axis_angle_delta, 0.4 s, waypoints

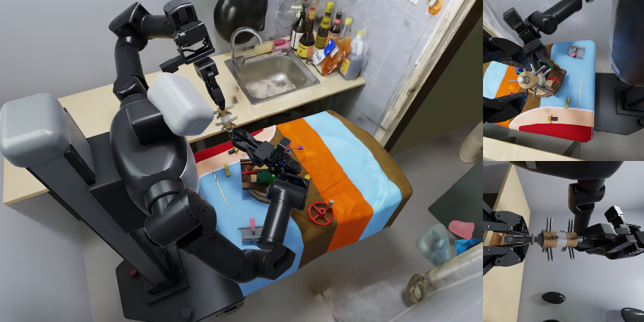R 286 119 293, -50 85 14, 86 51 -5, 11. L 261 168 403, 15 -35 -92, -2 93 -36, 42. Camera 32 -555 1146, 23 53 -82, 92 -40 0

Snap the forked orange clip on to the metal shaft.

right position: -0.1 0.0 0.0; rotation: 0.63 -0.30 0.72 0.1; gripper: 0.0
left position: -2.1 5.3 2.0; rotation: 0.81 0.57 -0.14 5.1; gripper: 4.2
